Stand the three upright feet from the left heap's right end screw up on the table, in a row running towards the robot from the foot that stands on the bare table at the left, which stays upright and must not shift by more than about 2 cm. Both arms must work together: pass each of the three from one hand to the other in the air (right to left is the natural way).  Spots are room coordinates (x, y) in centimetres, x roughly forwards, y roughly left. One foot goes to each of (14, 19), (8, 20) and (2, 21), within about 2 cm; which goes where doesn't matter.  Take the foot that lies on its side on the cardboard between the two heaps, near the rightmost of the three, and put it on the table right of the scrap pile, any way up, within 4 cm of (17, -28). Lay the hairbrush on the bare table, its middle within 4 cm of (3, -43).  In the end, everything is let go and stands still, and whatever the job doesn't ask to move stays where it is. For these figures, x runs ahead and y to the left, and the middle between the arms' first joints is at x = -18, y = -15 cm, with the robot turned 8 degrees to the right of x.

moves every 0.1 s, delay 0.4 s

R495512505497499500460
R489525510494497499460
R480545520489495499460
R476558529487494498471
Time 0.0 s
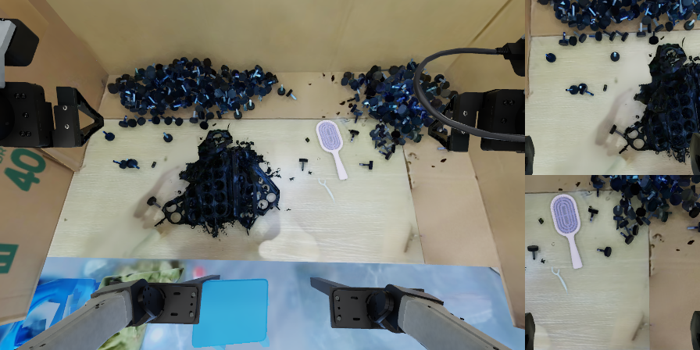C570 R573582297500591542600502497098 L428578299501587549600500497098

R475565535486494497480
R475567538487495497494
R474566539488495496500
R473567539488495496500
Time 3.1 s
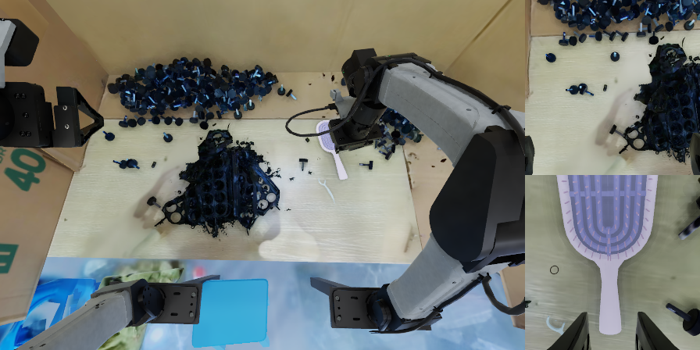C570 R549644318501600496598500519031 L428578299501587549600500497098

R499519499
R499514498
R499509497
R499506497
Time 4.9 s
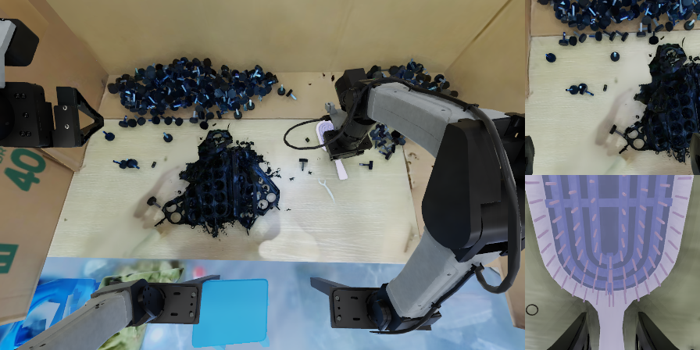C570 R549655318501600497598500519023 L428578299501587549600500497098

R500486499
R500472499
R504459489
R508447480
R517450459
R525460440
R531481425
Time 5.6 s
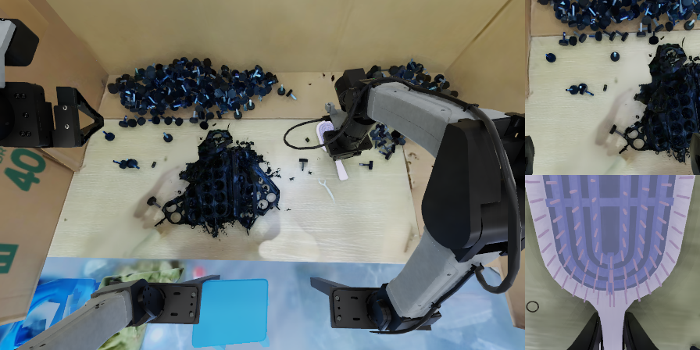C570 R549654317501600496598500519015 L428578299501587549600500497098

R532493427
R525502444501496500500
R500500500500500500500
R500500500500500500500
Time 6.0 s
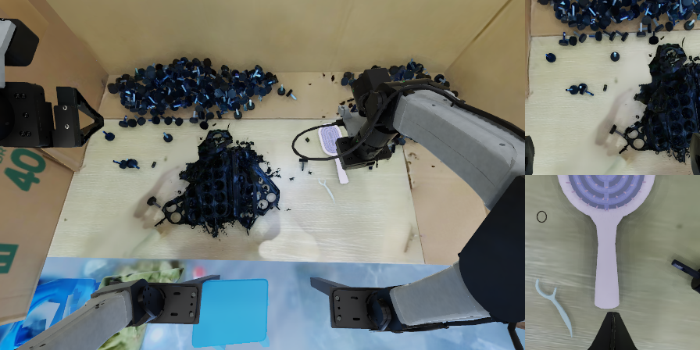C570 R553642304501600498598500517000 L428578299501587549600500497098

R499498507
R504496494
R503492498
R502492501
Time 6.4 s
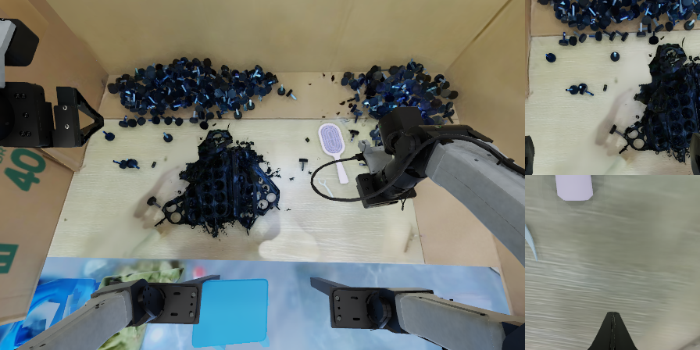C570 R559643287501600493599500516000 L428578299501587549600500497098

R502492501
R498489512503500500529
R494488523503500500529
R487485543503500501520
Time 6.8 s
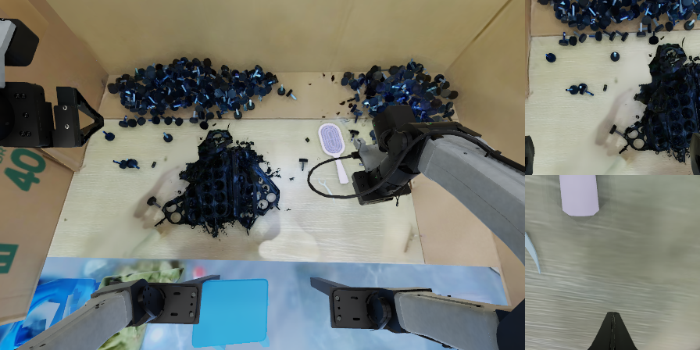C570 R559645287501600492599500517000 L428578299501587549600500497098

R481485557503500501500
R479487559502499501500
R479487554501500501500
R483490540500500500500
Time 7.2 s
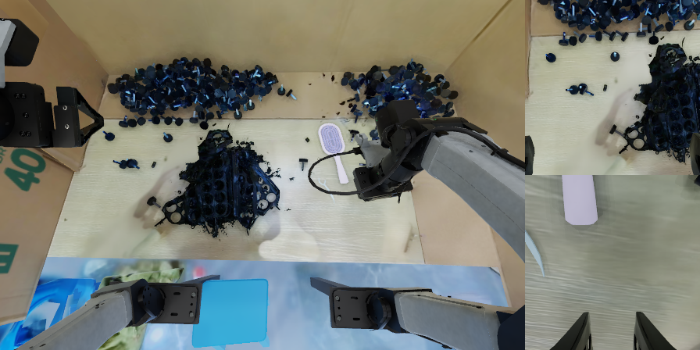C570 R559643289501600495599500516028 L428578299501587549600500497098

R487493529
R492498513
R495501504
R497502500
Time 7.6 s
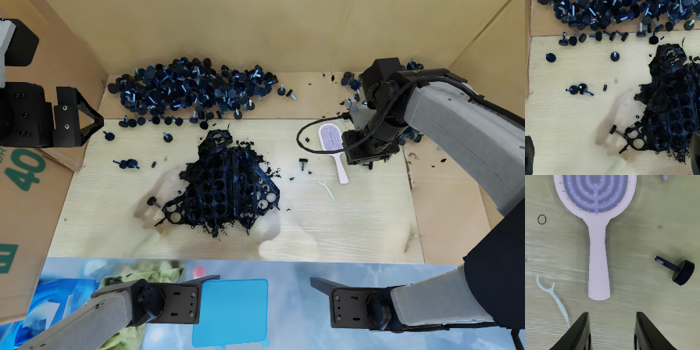C570 R553637311500600501598499517029 L428578299501587549600500497098

R497502500
R497502502
R497502503
R497502503
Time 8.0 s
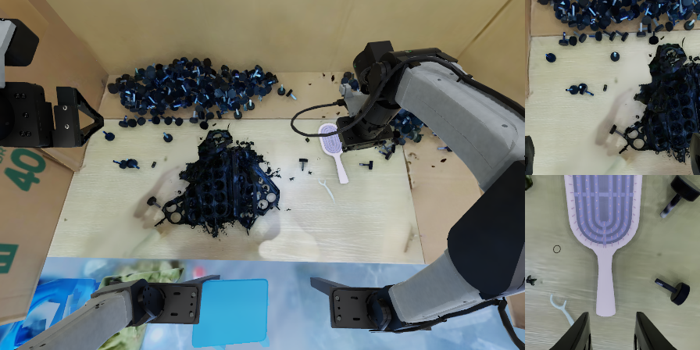C570 R551636316501600501599499517029 L428578299501587549600500497098

R498501502
hold
hold
hold
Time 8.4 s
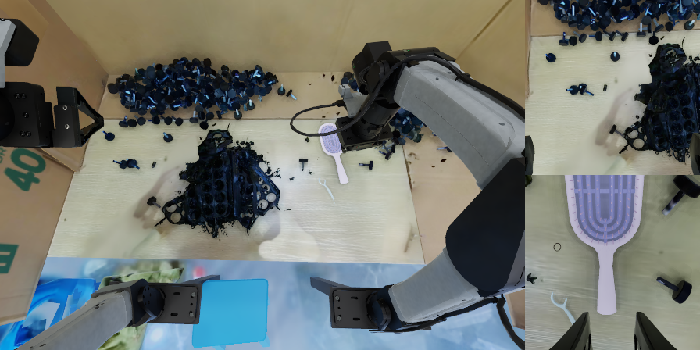C570 R551636316501600499599499517029 L428578299501587549600500497098

hold
hold
R499511501
R498521501
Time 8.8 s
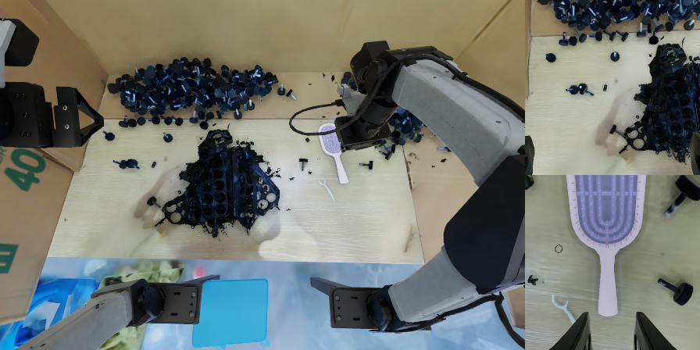C570 R550636316501600499599499517029 L428578299501587549600500497098

R497531501500501501500
R497538500
R497535502500502500500
R497529504
R497523504
R499521502
R500520501
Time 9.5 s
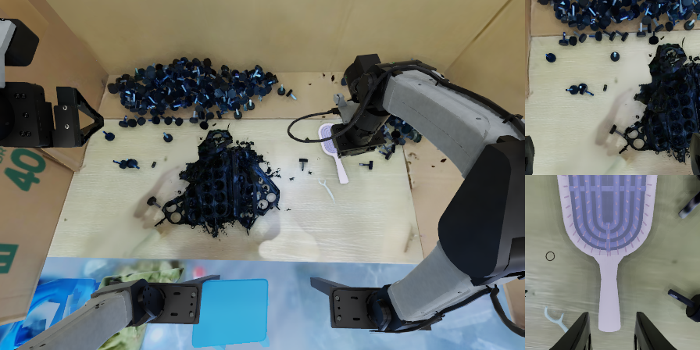C570 R550643315501600497599500517029 L428578299501587549600500497098

R500519501
R500514500
R500509499
R500506499
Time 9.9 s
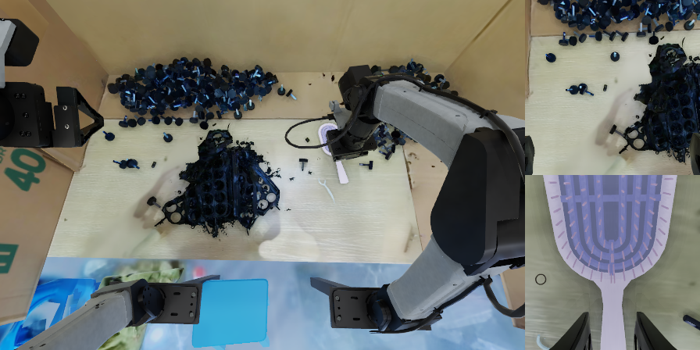C570 R549651316501600497599499515029 L428578299501587549600500497098

R500506498
R501505497
R501505497
R500504497
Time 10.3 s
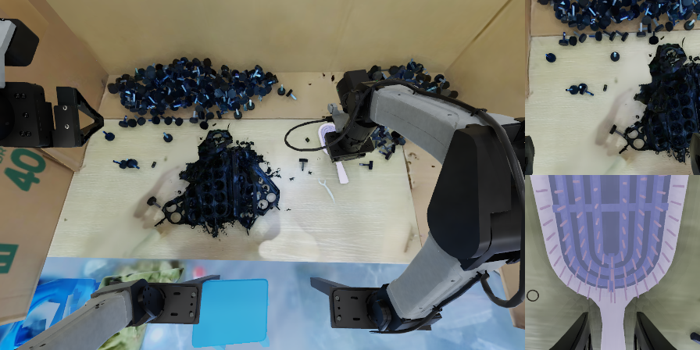C570 R549654317501600498599499515029 L428578299501587549600500497098

R500502499
R500501500
hold
hold
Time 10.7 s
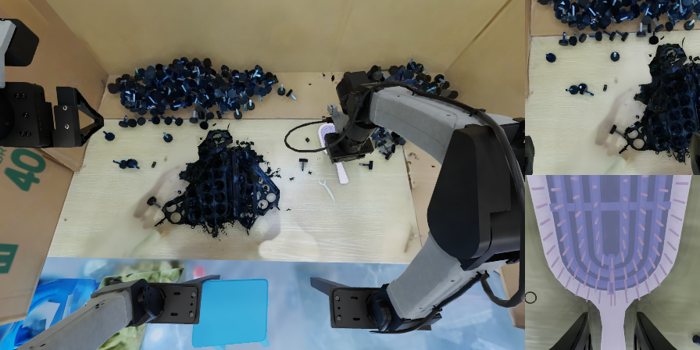C570 R549654316501600498599499515029 L428578299501587549600500497098

hold
R500501499500500500471
R500500499500500500471
R500500499500500500486
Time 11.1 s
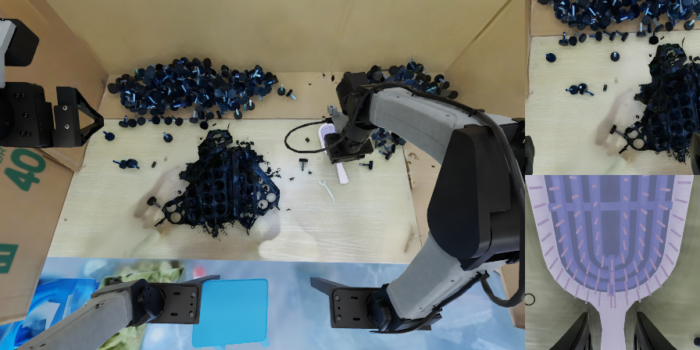C570 R549655316501600498599499515029 L428578299501587549600500497098

R500500499500500500486
R500500499500500500486
R500487499
R500474499
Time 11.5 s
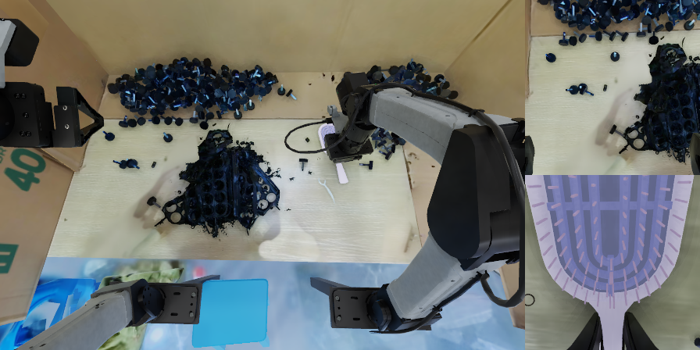C570 R549655316501600498599499515015 L428578299501587549600500497098

R504460490
R508447481501499501490
R517449462503498501490
R525460444503497501490
R531481429500496500490
R530494430499495500490
R523502447501495501490
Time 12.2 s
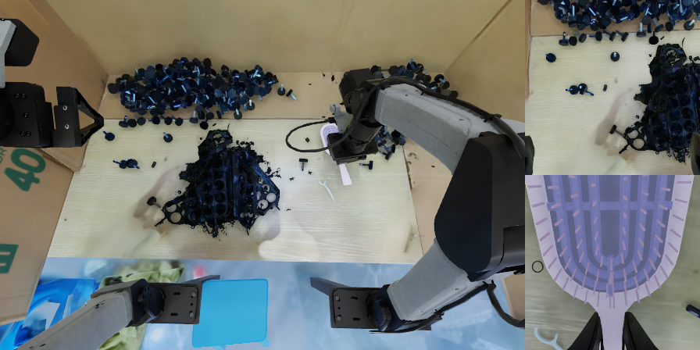C570 R550648313501600497599499515015 L428578299501587549600500497098

R518505463503495501490
R511510483504495501490
R506513496505495501490
R502516506505496500490
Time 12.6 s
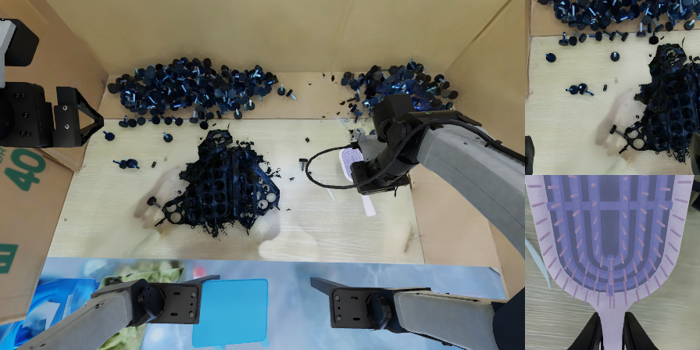C570 R559643289501600495599500516015 L428578299501587549600500497098

R501518509506497500490
R501518511505498500490
R502518510504499500490
R502510511504499500490
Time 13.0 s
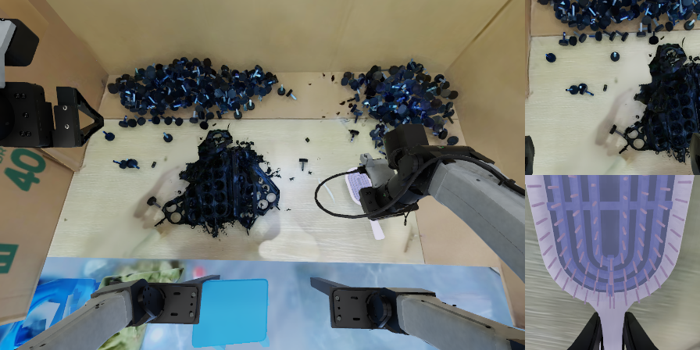C570 R562648279500600493598501518015 L428578299501587549600500497098

R501503510505499500490
R501500507503498500490
R501499504
R502498504
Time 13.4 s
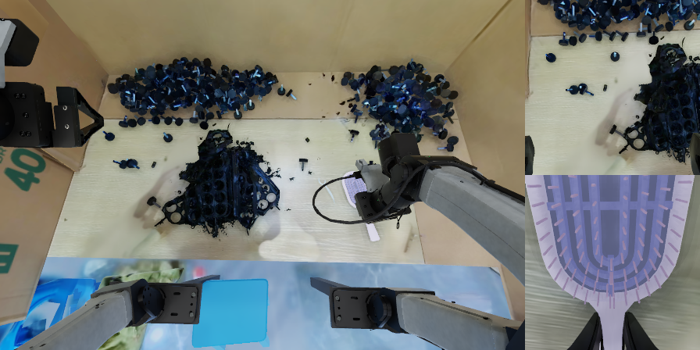C570 R562654279501600494598501519015 L428578299501587549600500497098

R502498504
R501498504
R501498504
R501499504502499500514
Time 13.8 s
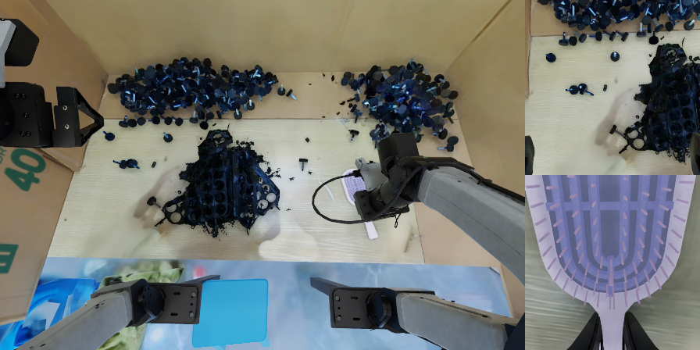C570 R562655281501600496598500519015 L428578299501587549600500497098

R501498504502499501512
R501499503502499500510
hold
hold
hold
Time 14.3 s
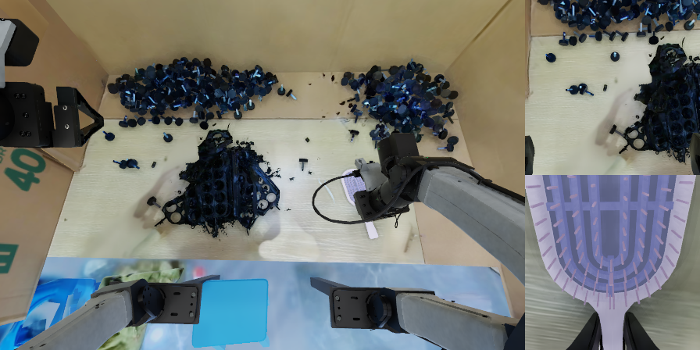C570 R563655281501600497598500520022 L428578299501587549600500497098

R499486499
R499472499
R498454504
R497441508
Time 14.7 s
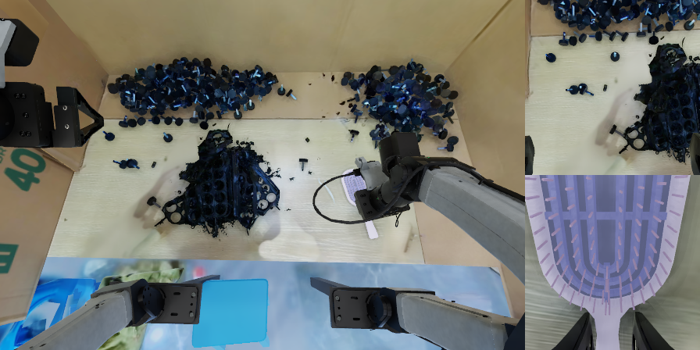C570 R563655282501600498598500521027 L428578299501587549600500497098

R488450525503495504523
R478465538505488506523
R469484551507483509513
R465495562509480510500
R464498570512480511500
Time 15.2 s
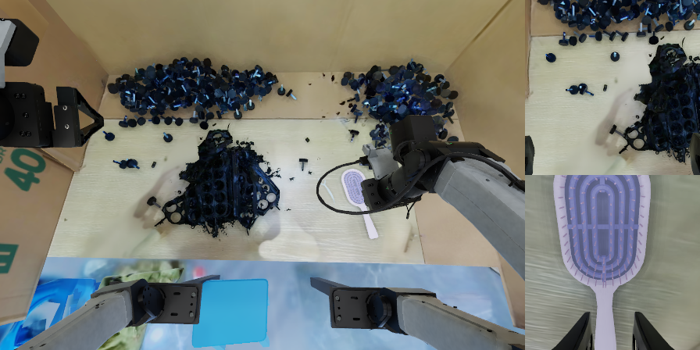C570 R563642287501600503598499521032 L428578299501587549600500497098

R462495578516479511500
R461493582518479511500
R460493583518478511500
R460494582518478512500
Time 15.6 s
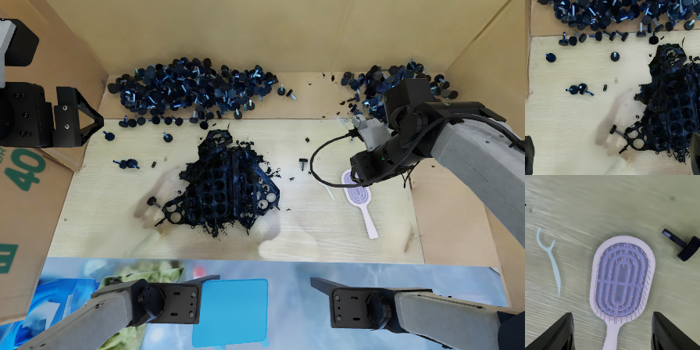C570 R555636302492599509593504536049 L428578299501587549600500497098

R459494581518478512500
R459494579517477512500
R458493578517477512500
R459499568515480511500
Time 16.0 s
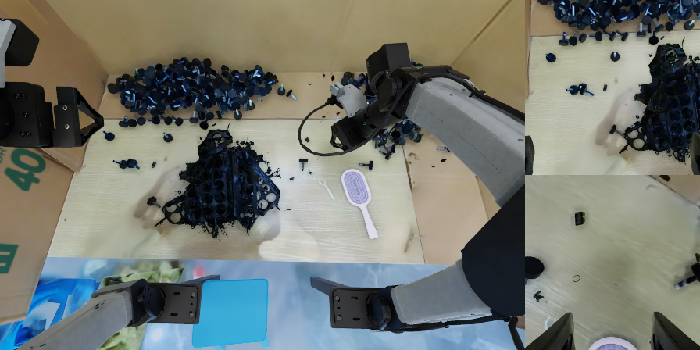C570 R545636326480596521584506554049 L428578299501587549600500497098

R462507555513482510500
R467514535508488507500
R472518524504492505500
R480511514503496503500
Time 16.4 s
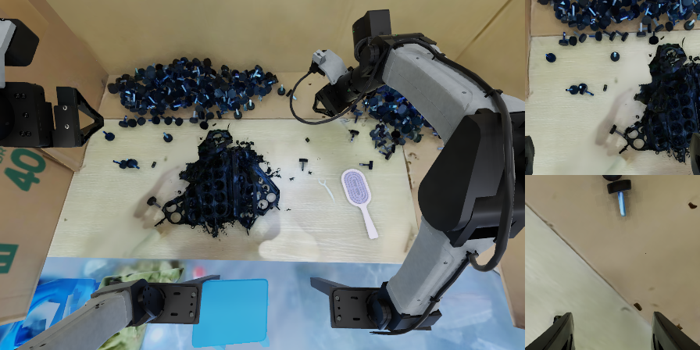C570 R535636351465589530571503571049 L428578299501587549600500497098

R486504511503497503500
R491499508503498503500
R493498507503499503500
R493498507502499503500
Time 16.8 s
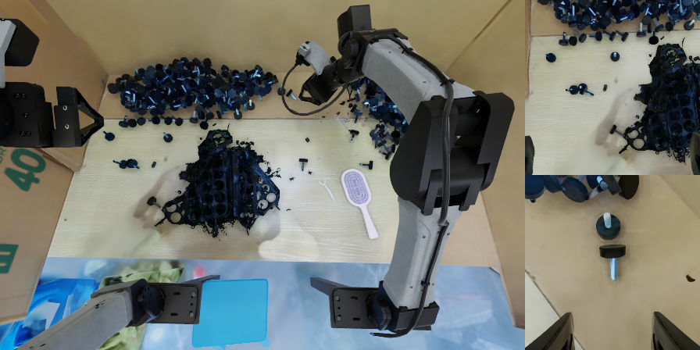C570 R528640361458585532563502578049 L428578299501587549600500497098

R494499507502499503500
R494500506
R496502503
R497502501
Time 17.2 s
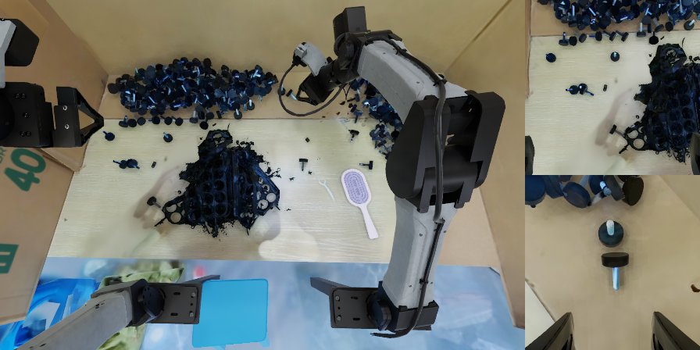C570 R526641362457585532562502579049 L428578299501587549600500497098

R498501500
hold
hold
hold
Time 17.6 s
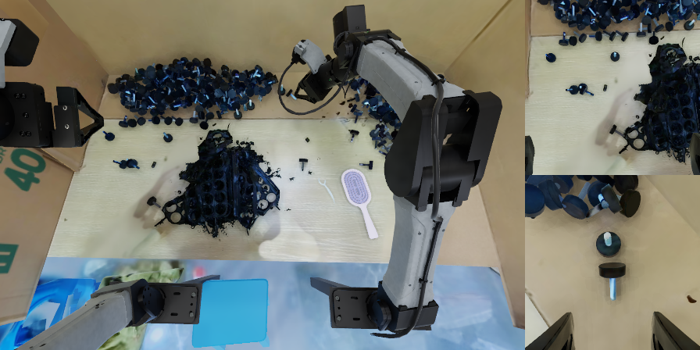C570 R525641364455583533561502579049 L428578299501587549600500497098

hold
hold
R496506504
R491512508
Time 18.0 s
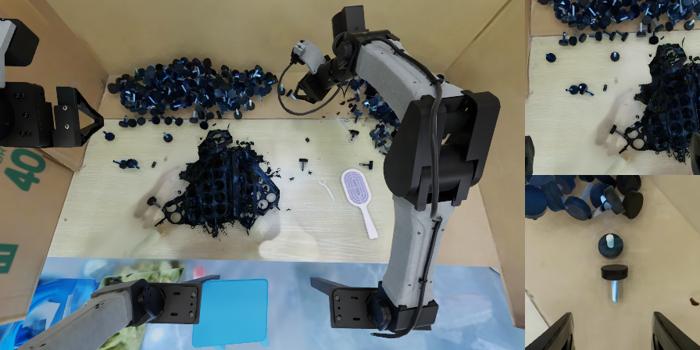C570 R525641364455583533560502580049 L428578299501587549600500497098

R489515510
R489516508
R492512507
R496508507
R498507507
R498508506
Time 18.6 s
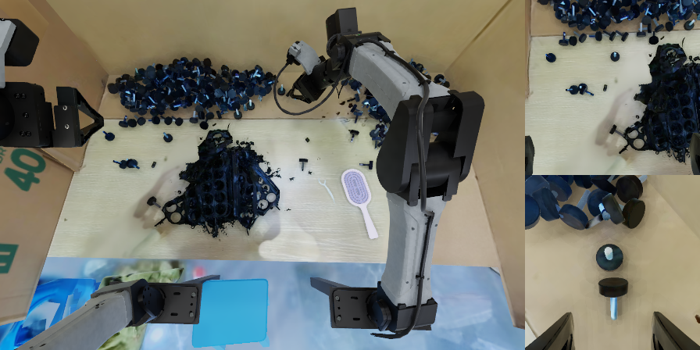C570 R522645366454583532560502580049 L428578299501587549600500497098

R498509505
R497510505
R498509505
R498509505
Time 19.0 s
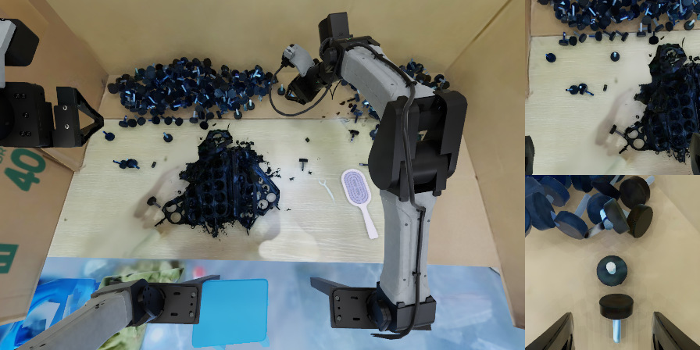C570 R519648368453583532560503580049 L428578299501587549600500497098

R501506504501502497500
R502503503500502497500
R503501503500502497500
R504501502
